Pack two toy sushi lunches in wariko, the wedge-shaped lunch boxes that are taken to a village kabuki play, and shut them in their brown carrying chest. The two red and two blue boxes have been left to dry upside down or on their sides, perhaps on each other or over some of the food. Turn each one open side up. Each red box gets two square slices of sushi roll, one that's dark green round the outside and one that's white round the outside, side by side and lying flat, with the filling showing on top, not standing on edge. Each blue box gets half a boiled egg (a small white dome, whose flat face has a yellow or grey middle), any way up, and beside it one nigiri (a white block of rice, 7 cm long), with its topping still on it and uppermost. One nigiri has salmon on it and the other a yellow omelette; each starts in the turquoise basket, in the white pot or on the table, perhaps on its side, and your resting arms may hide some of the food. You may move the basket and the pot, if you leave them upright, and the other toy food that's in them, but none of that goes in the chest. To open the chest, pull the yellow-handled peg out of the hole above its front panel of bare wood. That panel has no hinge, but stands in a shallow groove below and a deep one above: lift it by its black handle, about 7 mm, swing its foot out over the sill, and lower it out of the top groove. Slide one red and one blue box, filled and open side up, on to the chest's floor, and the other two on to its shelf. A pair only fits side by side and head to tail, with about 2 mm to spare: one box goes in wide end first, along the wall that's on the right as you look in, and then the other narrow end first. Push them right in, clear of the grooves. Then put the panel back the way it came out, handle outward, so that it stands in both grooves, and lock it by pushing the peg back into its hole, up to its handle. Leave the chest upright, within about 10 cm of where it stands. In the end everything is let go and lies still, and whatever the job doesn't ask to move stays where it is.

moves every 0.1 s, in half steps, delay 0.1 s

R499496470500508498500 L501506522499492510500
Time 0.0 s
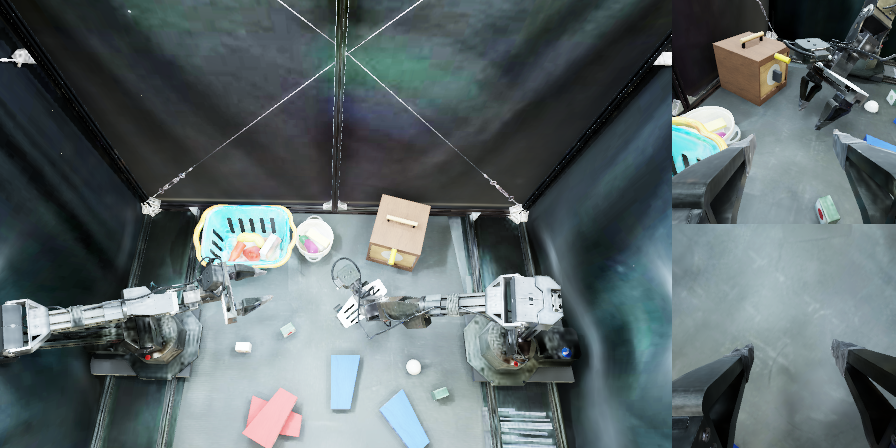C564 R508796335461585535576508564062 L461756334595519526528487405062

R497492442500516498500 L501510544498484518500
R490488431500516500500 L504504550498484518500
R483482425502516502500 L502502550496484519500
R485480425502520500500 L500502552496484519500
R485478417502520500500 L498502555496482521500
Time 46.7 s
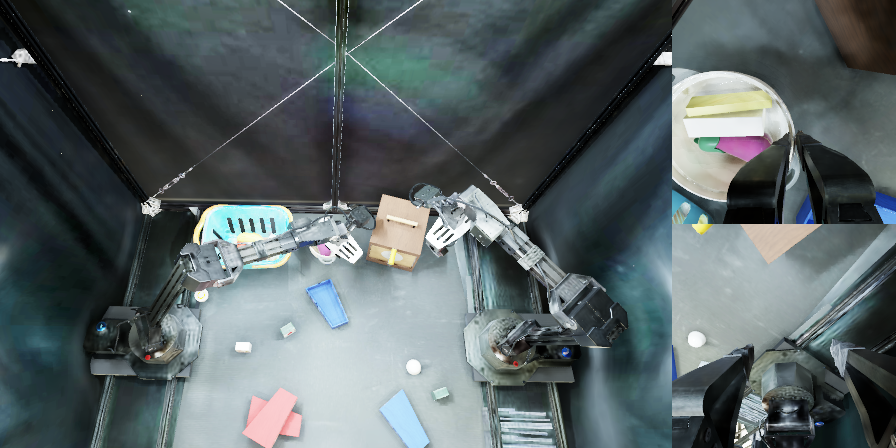C564 R571751357502600497576501565061 L508797373517597517571499430004

L524508497
L522508499
L524508497
L516508498
L516508498
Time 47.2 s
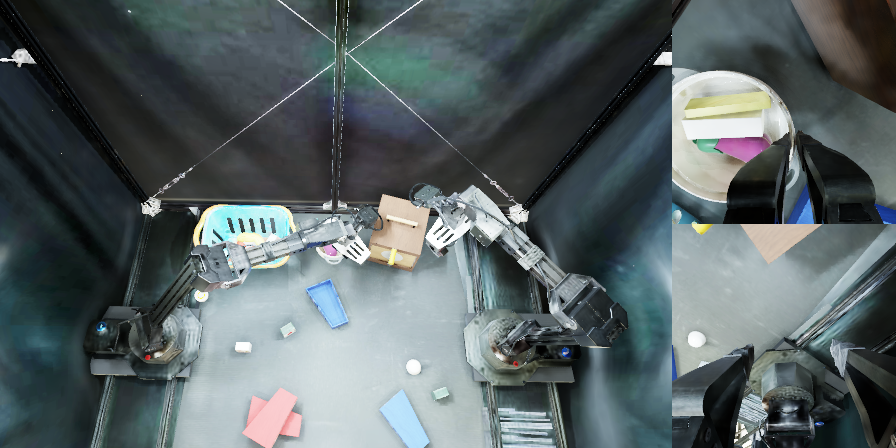C564 R571751357502600497576501565061 L512797373517597517571500430004

L518508498
L520508498
L522506496
L514508496
L508508499
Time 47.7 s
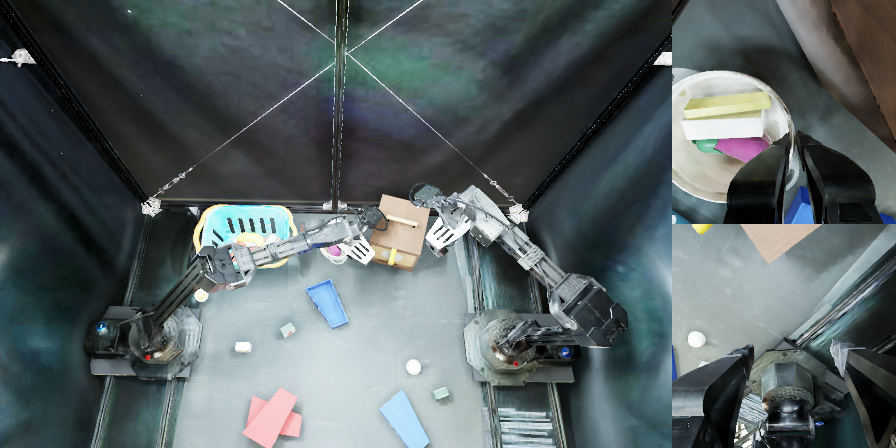C564 R571751357502600497576501565061 L515797372517597517571500430004

L506508497
L506506497
L506508497500500500517
L504508498500500502517
L502508500500500502512
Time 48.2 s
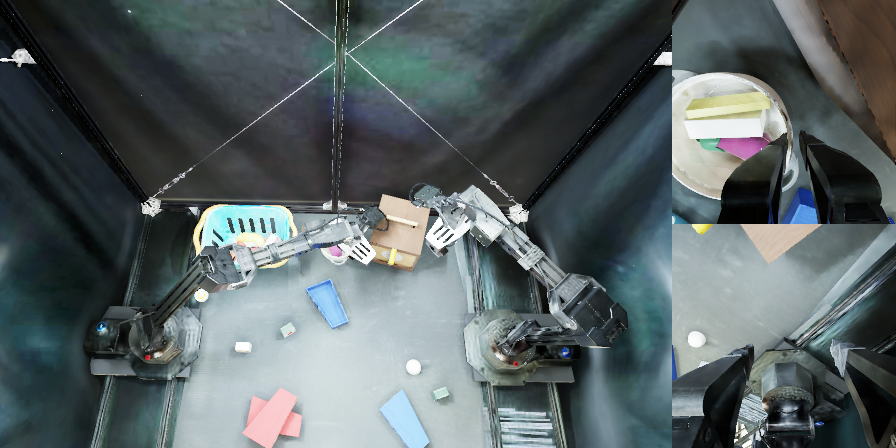C564 R571751357502600497576501565061 L515797372517597516571500430013

L504506500
L504504502
L502504504
L502504504
L502504504
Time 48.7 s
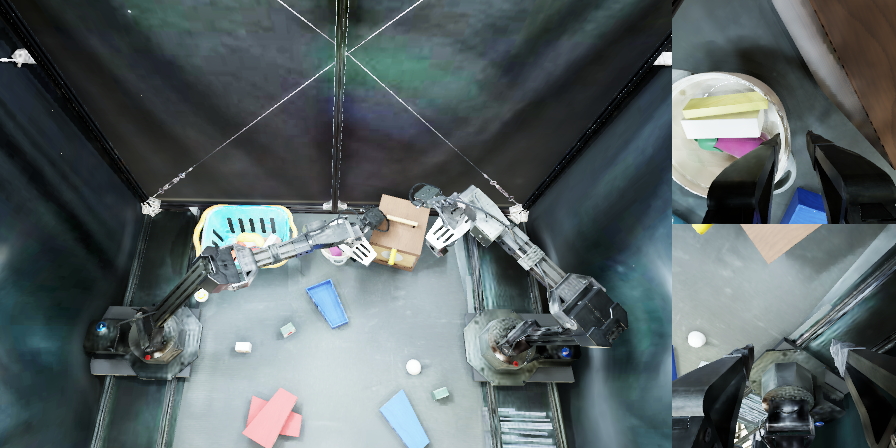C564 R571751357502600497576501565061 L516798372516597516571500430020

L502504504
L502504504
L502504504
hold
hold
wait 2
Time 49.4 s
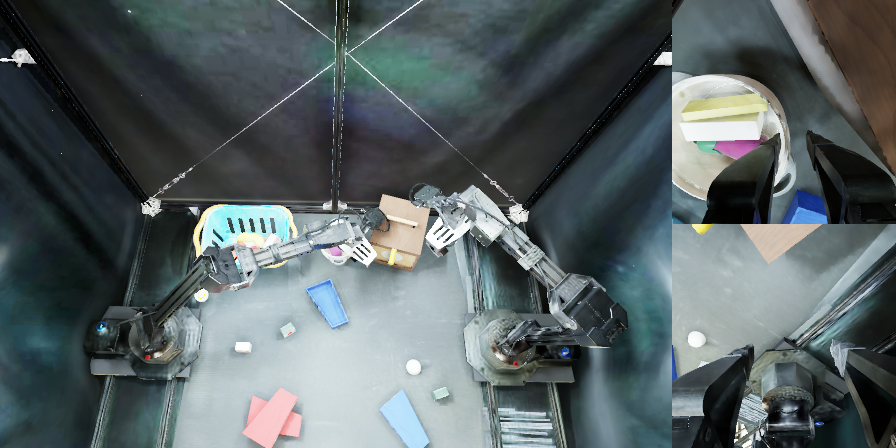C564 R571751357502600497576501565061 L516798372516597516571500430020

L496476496
L491454491
L487446495499486494500
L488440499499474488500
L485456508498464486500
L483472514498460486500
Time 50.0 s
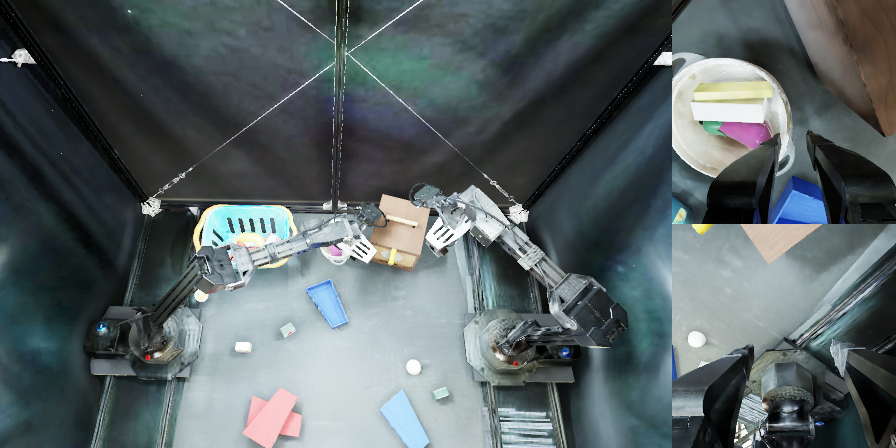C564 R571751357502600497576501565061 L514793371516597517578498438020

L482482518498458486505
L480484522498456486505
L480484522498456486518
L480484522498456486515
L478484521498458486509
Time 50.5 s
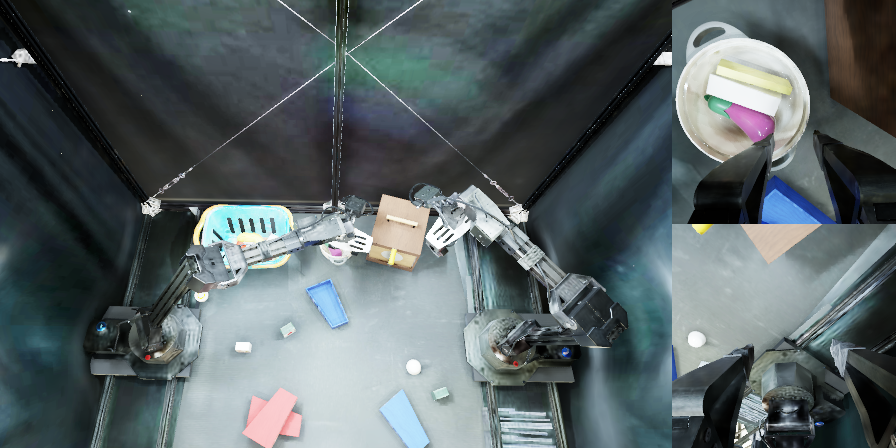C564 R571751357502600497576501565061 L511792374518596521594489467035

L478486523498458486500
L478486523499456488500
L476488523499456488500
L478486523499458488500
L478486523498458486500
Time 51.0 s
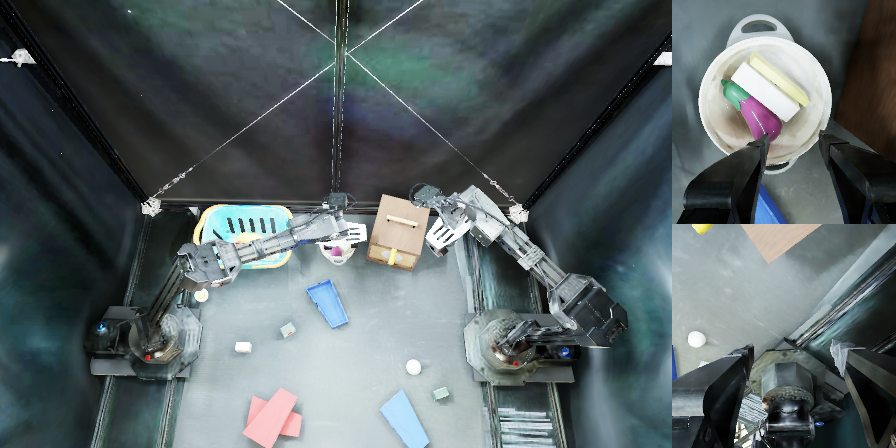C564 R571751357502600497576501565061 L508792377519595525598480501040

L478488521499458488500
L478488521499456488500
L476488521499456488500
L476488521499458488500
L480490516501474492500
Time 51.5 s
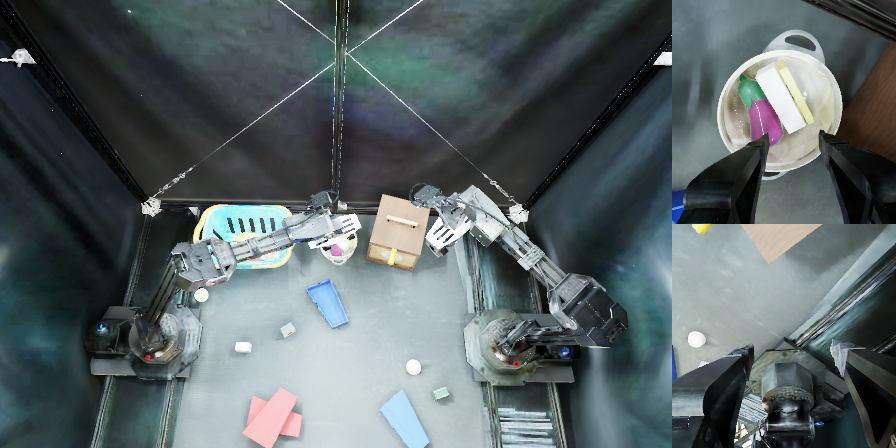C564 R571751357502600497576501565061 L505792380518594529589472535040

L480490514501476494500
L481490514499470492500
L481492514499474492500
L482490516499472492500
L480490518499468492500
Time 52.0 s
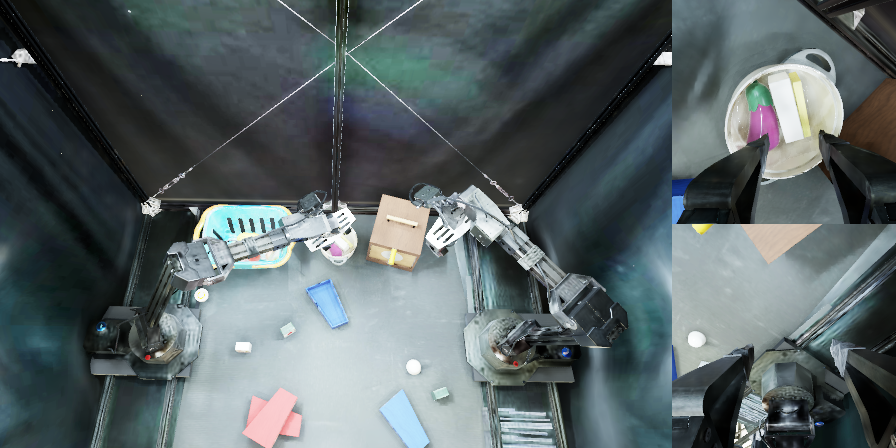C564 R571751357502600497576501565061 L503791382517593532578467553040

L481490514499476494500
L483490510500488498500
L487490506
L488494503
L489490505
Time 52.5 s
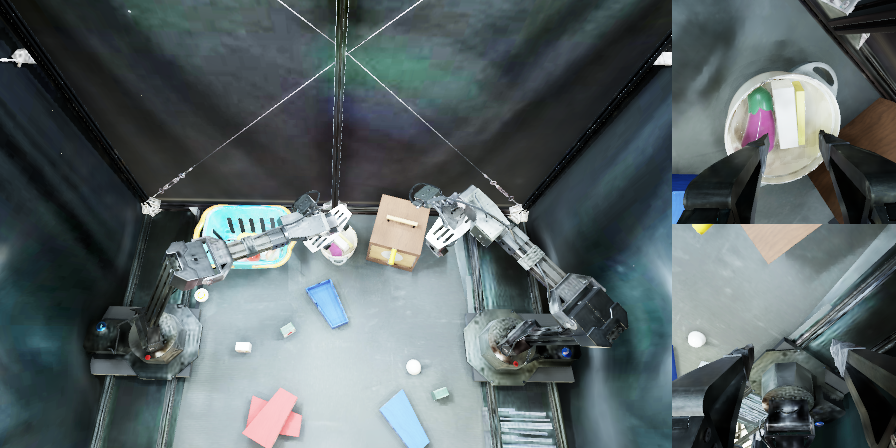C564 R571751357502600497576501565061 L502791383516593534570465563040

L489490505
L489492505
L491492505
L489492505
L489492505
L489492505
L489492505
L491492505
L490494503
L494496501
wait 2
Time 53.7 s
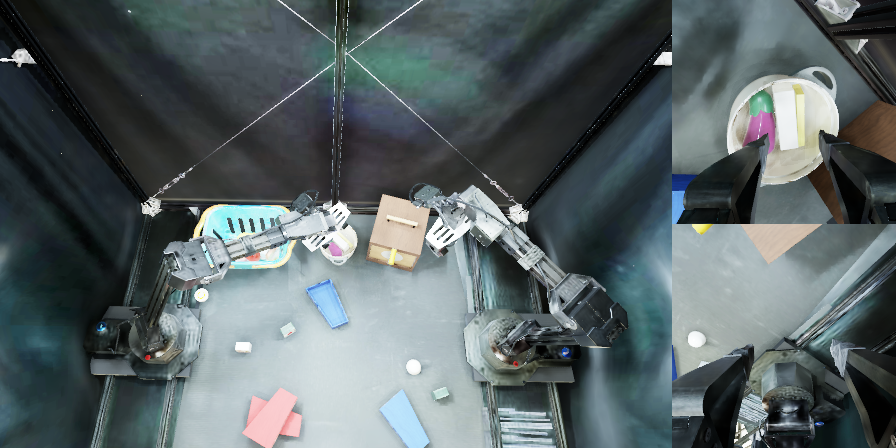C564 R571751357502600497576501565061 L501790384516593534569465563040

hold
hold
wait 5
L504510504494498505500
L507518507487496512500
L508528513484494516500
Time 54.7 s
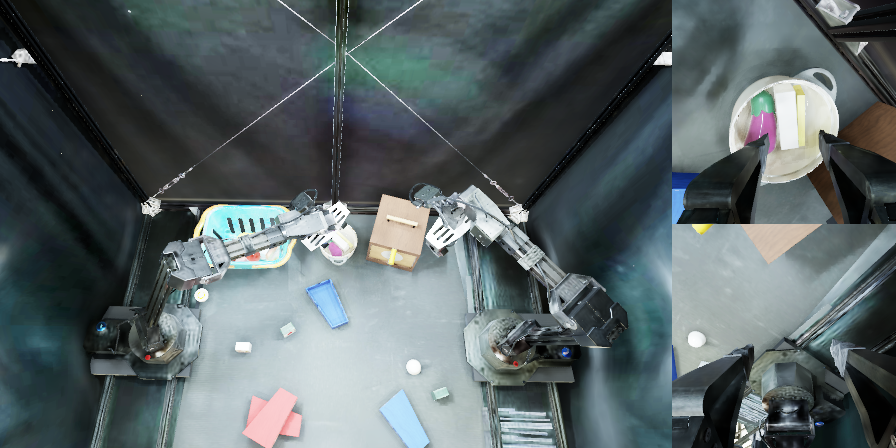C564 R571751357502600497576501565061 L501790384514593533569467564040

L508536515480494518500
L507538511483494514500
L507536509487496510500
L509534507493498505500
L506536503494500505500
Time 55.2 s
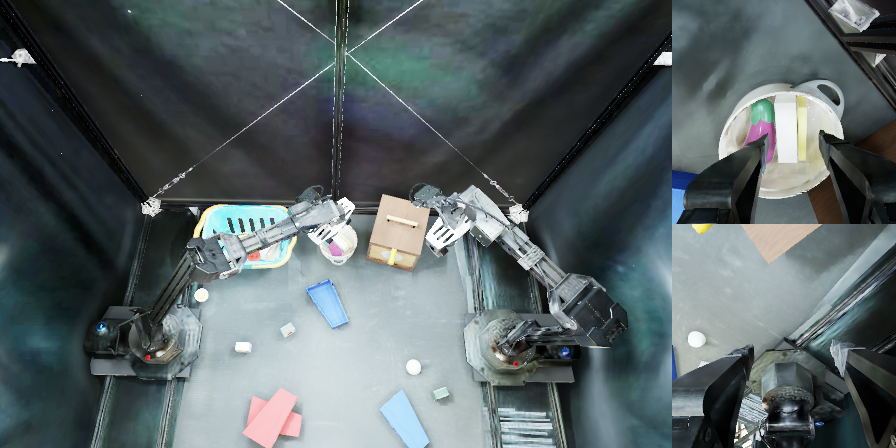C564 R571751357502600497576501565061 L502794387504597523569481570040

L505536506
L505534506
L505530506
L504528504
L504530502
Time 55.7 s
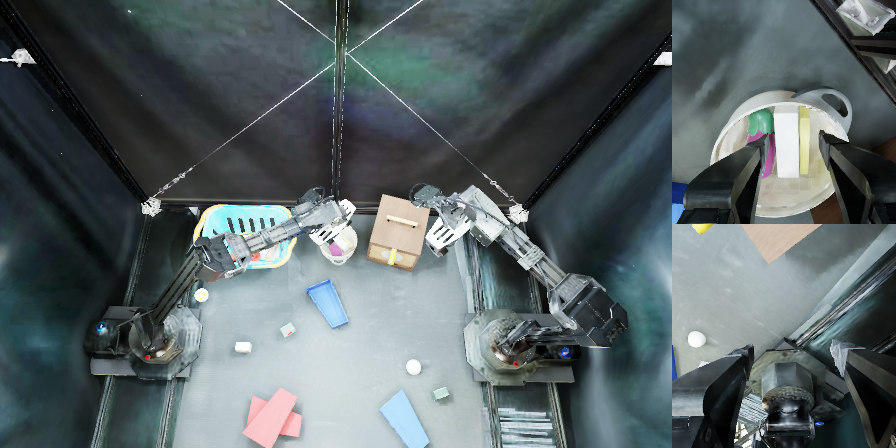C564 R571751357502600497576501565061 L502799388502598522569483570040

L502532500
L500536500
L498534498
L496528498
L498522498
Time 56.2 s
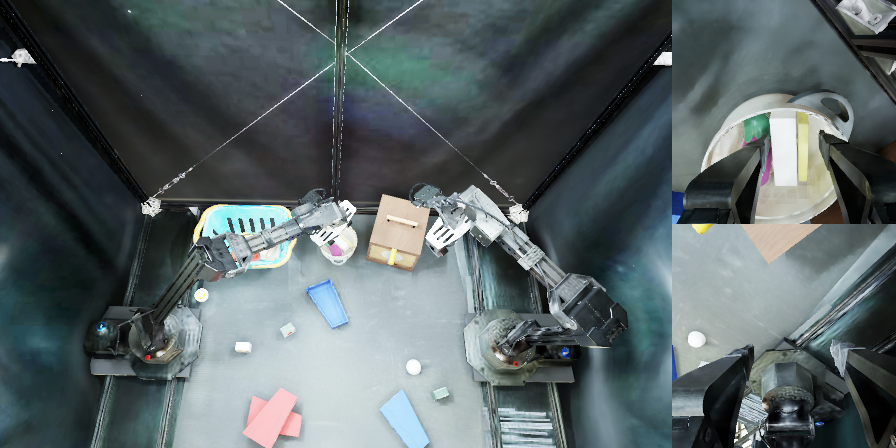C564 R571751357502600497576501565061 L503802388503597522569482570040

L500514500
L500506500
L500506500
L502508500
L504510502
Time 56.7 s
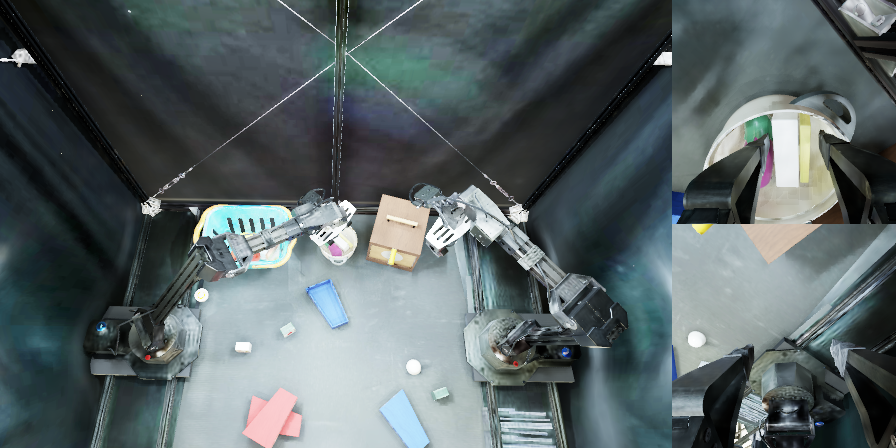C564 R571751357502600497576501565061 L502802388503598522569483570040

L504510502
L504510500
L502510500
L502510500
L502510500
L502510500
L502512500
L502510500
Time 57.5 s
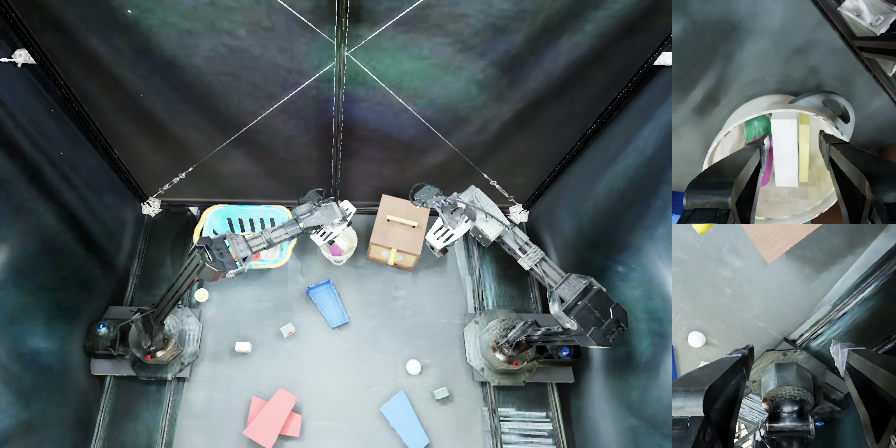C564 R571751357502600497576501565061 L502802388502598522569483570040

L502508500
L502506500
L502506500
L502506500
L502506500
L502504500
L502504500
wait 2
L500504500
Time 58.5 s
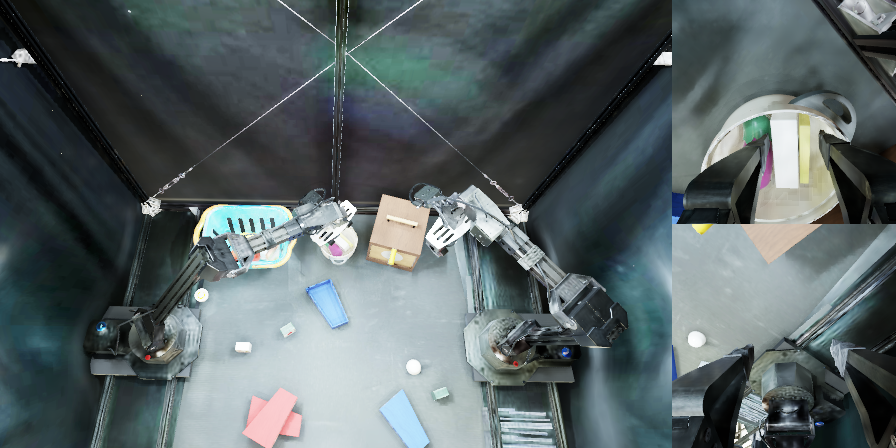C564 R571751357502600497576501565061 L503802388503598522569483570040

L500504500
L500508500
L498510502
L498514502
L496518502
L496518502
L494516501
L494516499
L494516501
L494514499
L494512499
L494512499
L494512499
L494512499
L494512499
L494512499
L494512499
L494512499
L494512499
L494510501
L494510501
L496510498
L496510498
L494510501
L494510501500500502491
L496510498500500502491
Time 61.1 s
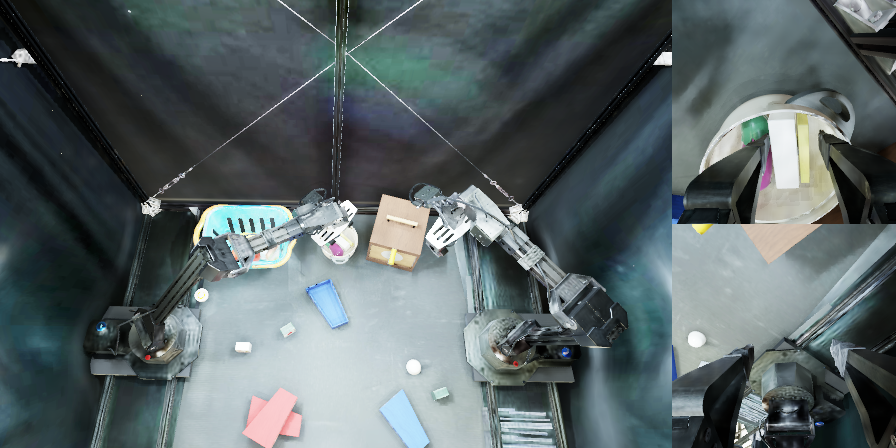C564 R571751357502600497576501565061 L503803389503598522569482570038

L494508499500500502482
L496502498500500500482
L496502498500500500482
L496502498500500502491
L496502498498500502491
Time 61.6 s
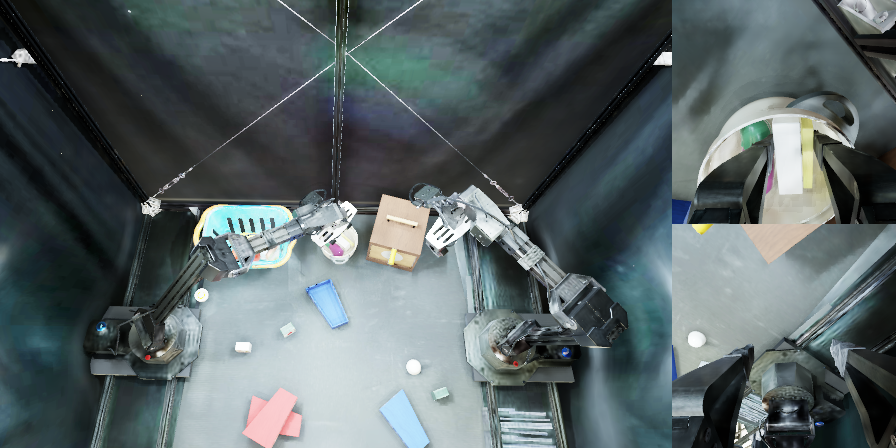C564 R571751357502600497576501565061 L503804389503598522569482570030

L498500498500500500491
hold
L498490498
L498482498
L500474496
L500464496
L503446494
L507432493504500496490
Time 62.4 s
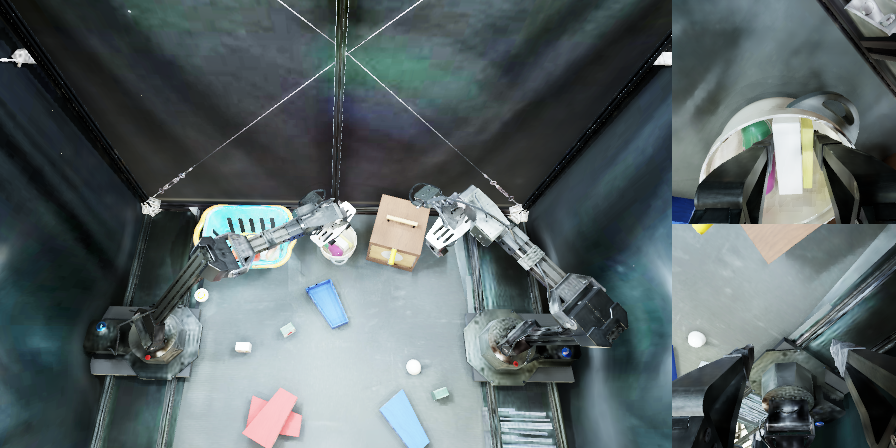C564 R571751357502600497576501565061 L502803388501598521569485570030

L511414493505500493490
L511402493505500491490
L513396490505502491490
L513396486505502491490
L513418488505502493490
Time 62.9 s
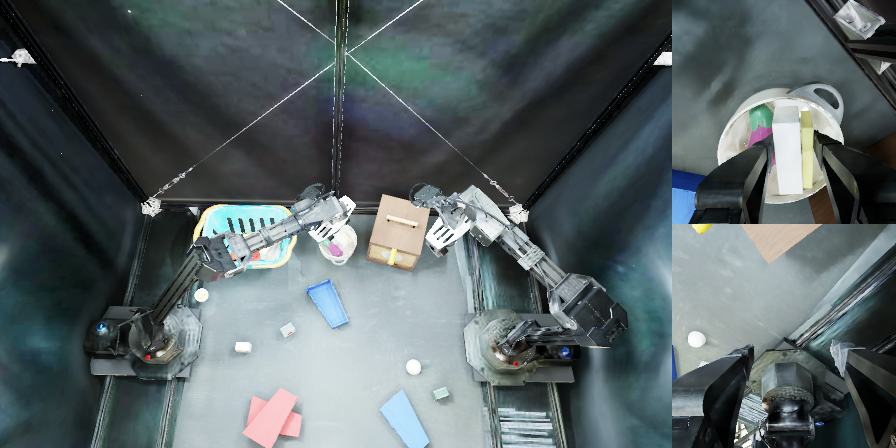C564 R571751357502600497576501565061 L501793387500598520569485571030

L513440490505504493490
L511458493505504493490
L510460497505502493490
L510460497505502493490
L509462495503502494490
L509462495503502494490
L512462497505502493490
L512464497505502493490
L512464497505502493490
L511464495503502494490
L509464495503502494490
L512464497503502494490
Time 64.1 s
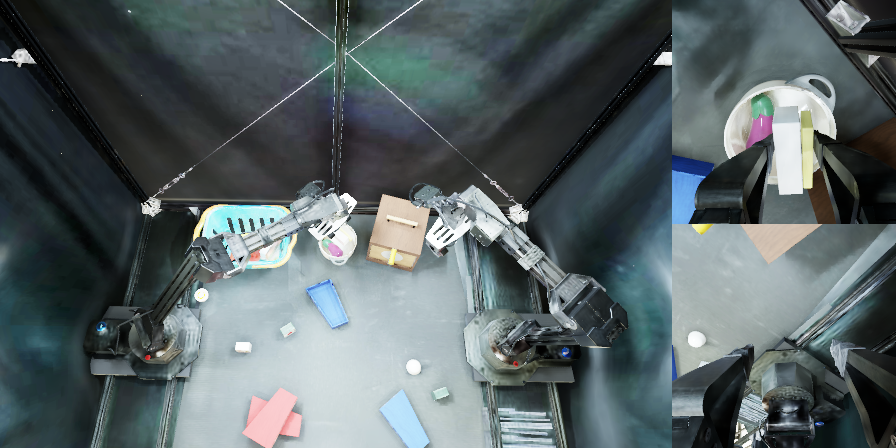C564 R571751357502600497576501565061 L501789387500598521569485571030

L512466497503502494490
L509466495503502494490
L509468495505502493490
L507470495503502494490
L507470495503502494490
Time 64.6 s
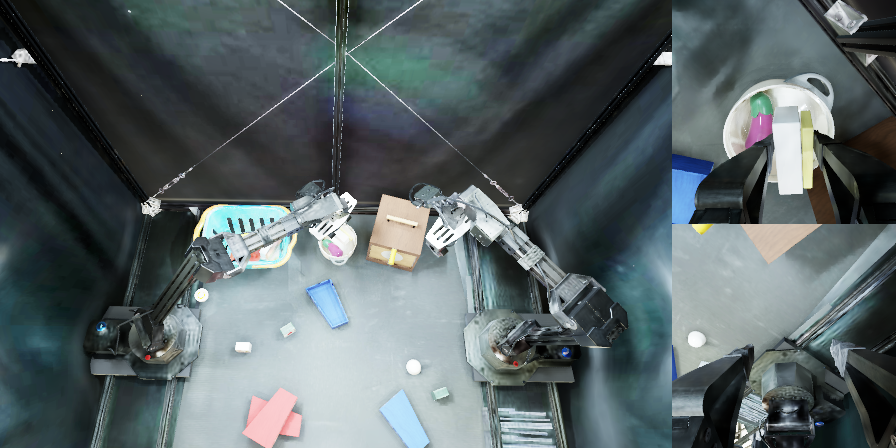C564 R571751357502600497576501565061 L502788387500598521569485571030

L507468495503502494490
L507468495504502496490
L506466495504502496490
L507468495503502494490
L508468497503502494490
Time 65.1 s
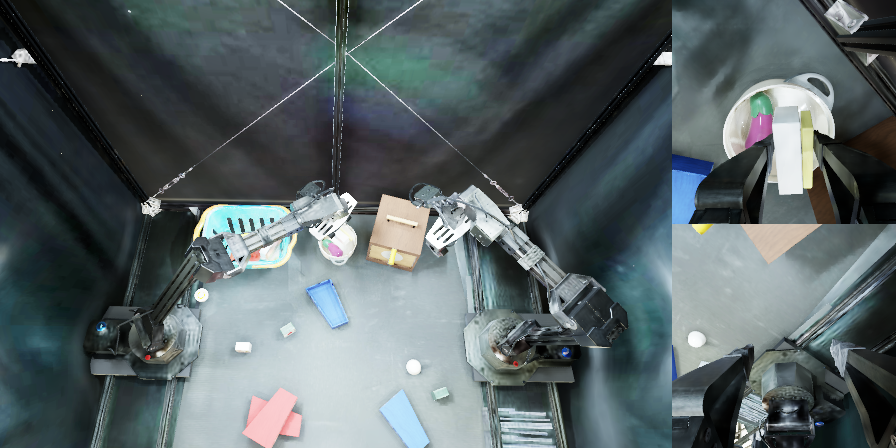C564 R571751357502600497576501565061 L502788387501598521569485571030

L507466495503502494490
L506468495504502496490
L506468495504500496490
L511446489503504494490
L516424484501508492490
L534426460496520482490
L547440438491530477490
L555454421489536471490
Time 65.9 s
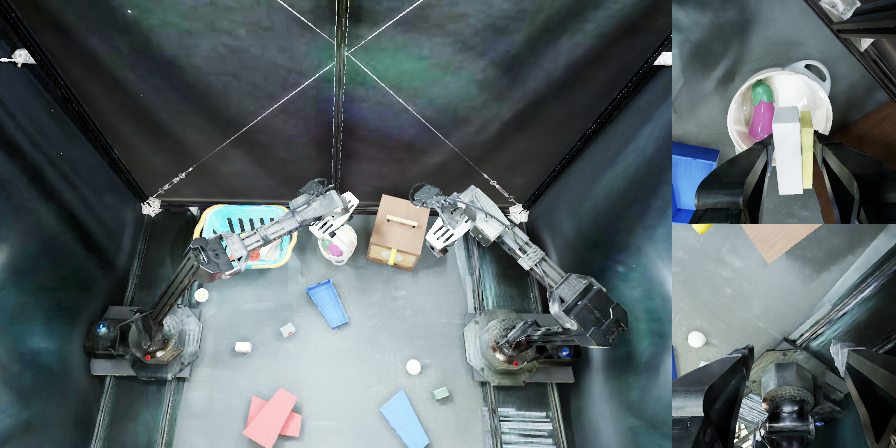C564 R571751357502600497576501565061 L504784384505598517573485566030

L557464415487536471490
L555464413486534469490
L549464414486534469490
L535462440493522477490
L533460438493520477490
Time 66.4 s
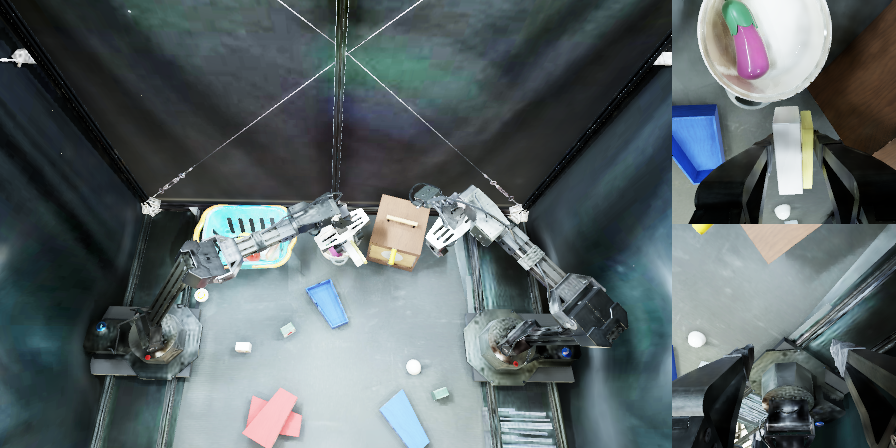C564 R571751357502600497576501565061 L514782368525597503584477549030

L536456427491524473490
L531460438493520477490
L531456434493518473490
L534452426492520469490
L527454439495516472490
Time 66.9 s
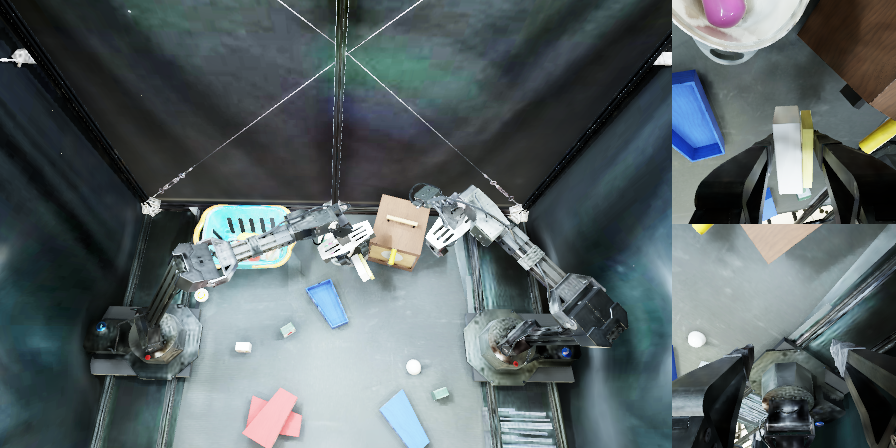C564 R571751357502600497576501565061 L519780357538592491586468538030

L528452430495516470490
L532446424494518466490
L525448437495514470490
L524446431494512468490
L524440427494512462490
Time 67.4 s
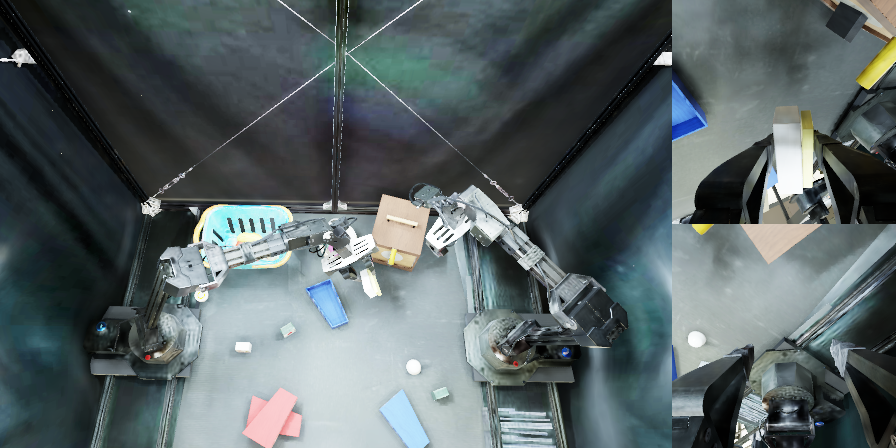C564 R571751357502600497576501565061 L524776345553583482583454530030

L519446439496510468490
L515442438496504466490
L513438436497502460490
L515440438503494455490
L514448442507486455490
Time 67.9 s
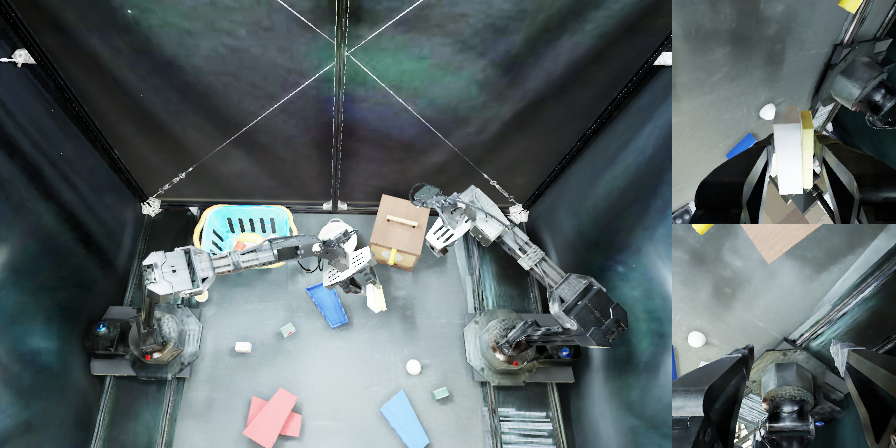C564 R571751357502600497576501565061 L527770333570568477571436527030

L523468453510476461490
L530484464512468466490
L543508471515462476490
L549524472518462484490
L541548473520462496490
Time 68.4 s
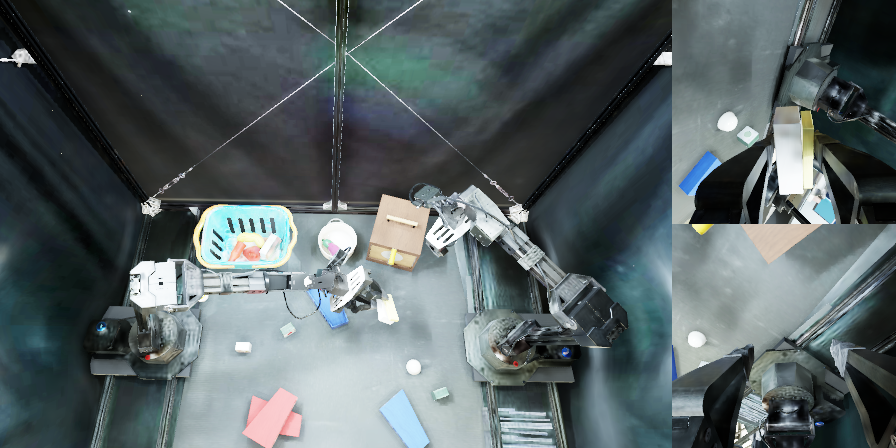C564 R571751357502600497576501565061 L534769326586550500548418531030

L531564474520462502490
L513568476519460508490
L501566476519462512490
L489558475522468514490
L483548478520474514490
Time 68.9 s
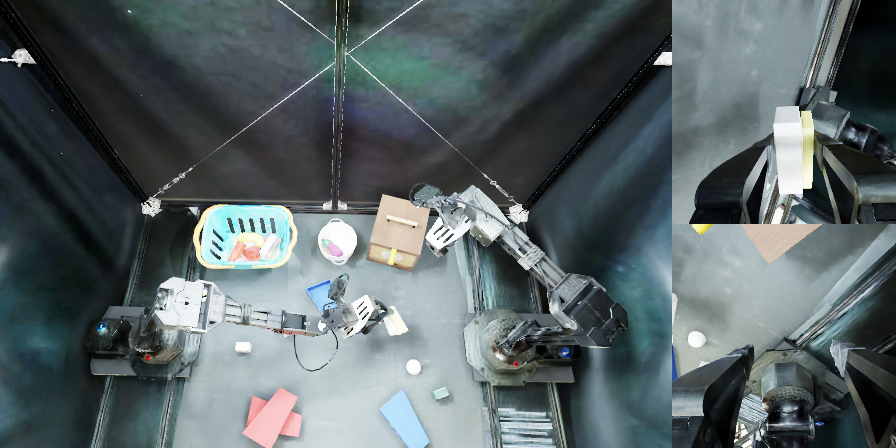C564 R571751357502600497576501565061 L538785321579552531544415530030

L484534480515480510490
L490516487509488505490
L491510489509492505490
L491508489509494505490
L490506487509494505490
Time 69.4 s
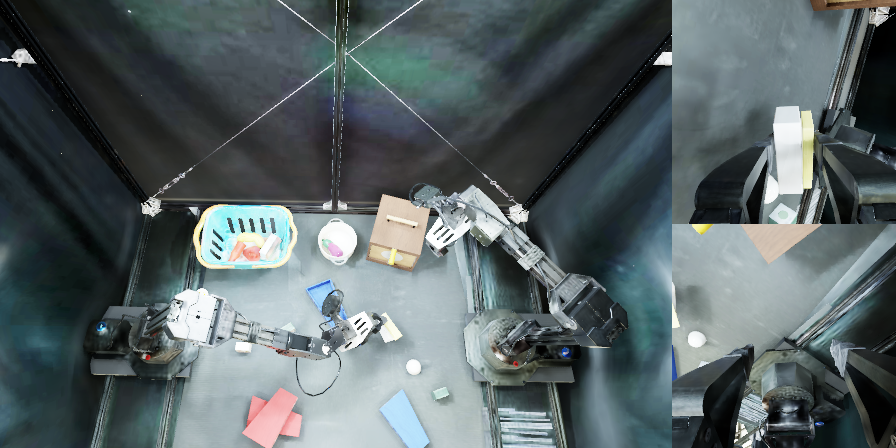C564 R571751357502600497576501565061 L534794319570555546547416528030

L492504483506496503490
L494502485506496503490
L496502486506496503490
L495502489506496503490
L494502487506496503490
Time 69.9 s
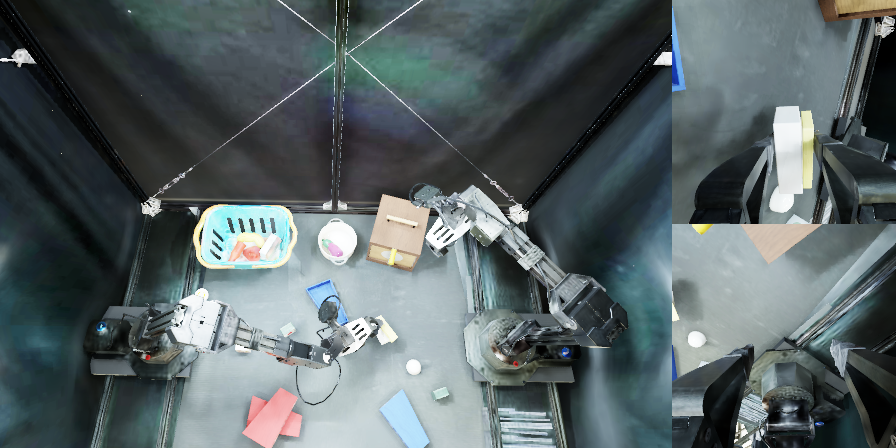C564 R571751357502600497576501565061 L531797318565556552550417527030

L497498488
L501494490
L505490489
L505490491
L505488491
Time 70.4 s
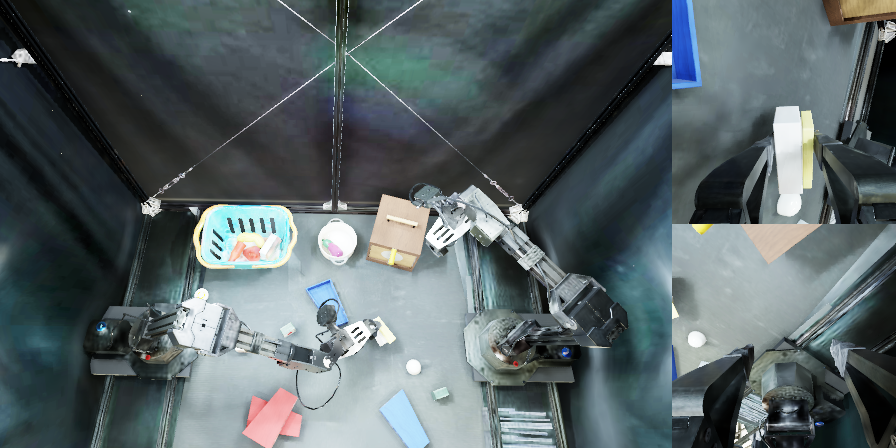C564 R571751357502600497576501565061 L530798317563556554551418527030

L505488489
L505490491
L505490491
L505488489
L503490492
L503490492
L505488489
L505488491
L505490489
L505500489
L503510492
L505512491
L503508490
L503506488
L503504490
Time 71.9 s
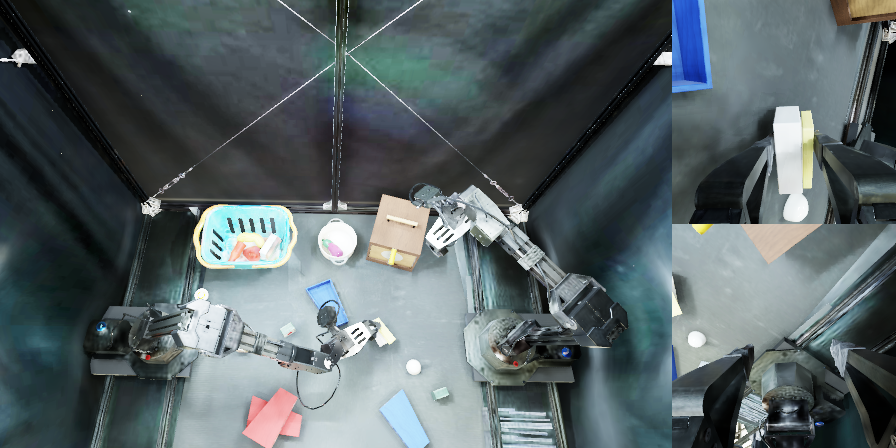C564 R571751357502600497576501565061 L530802318563556554550418527030

L503508490
L503510490
L503510490
L501504490
L503498490
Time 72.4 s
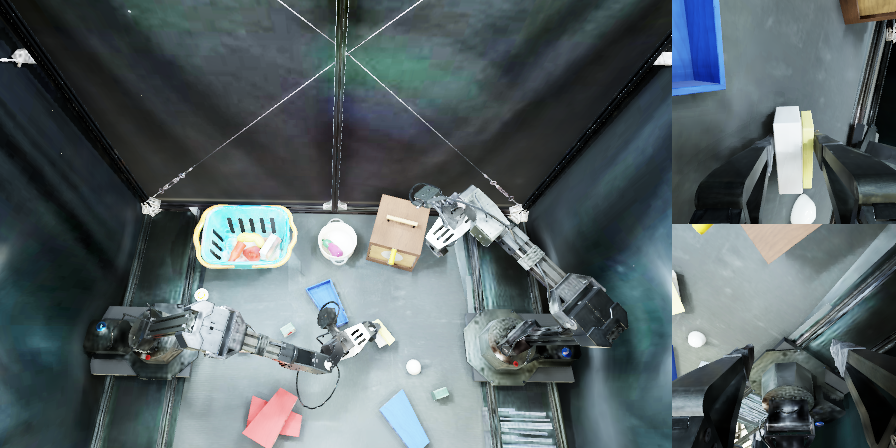C564 R571751357502600497576501565061 L530804317563556554550418527030

L501498490
L501496490
L501496490502504500514
L501496490502504500509
L501496490502504500505
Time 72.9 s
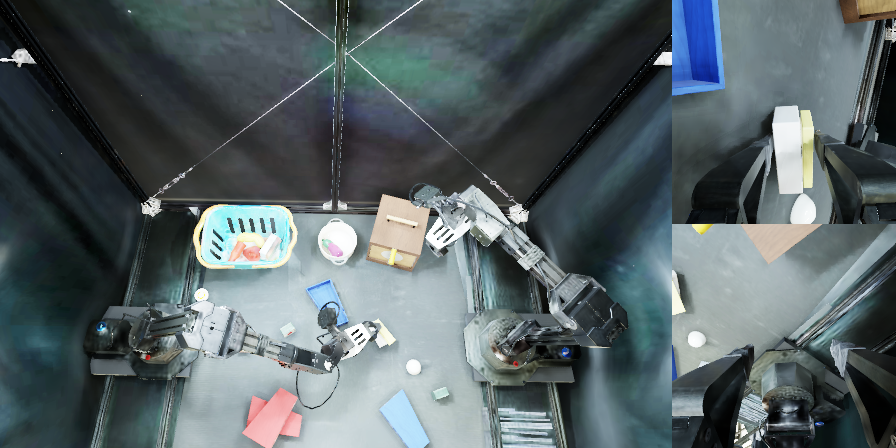C564 R571751357502600497576501565061 L531805317563556554550418526036

L499496492
L499496492
L499498492
L499496492
L499496492
L499498492
L499496492
L499498492
L499496492
L499496492
L499496492
L499496492
L499496492
L498496496
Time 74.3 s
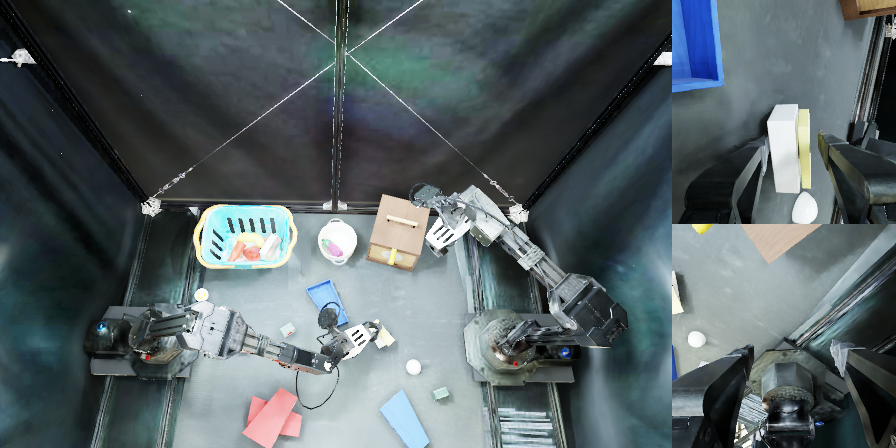C564 R571751357502600497576501565061 L531805317564555554551417525039

L500496496
L500496500
L500494502
L500494502
L500494502
L500494502
L500494502
L500494502
L502494500
L495488494
L486482487
L482476484
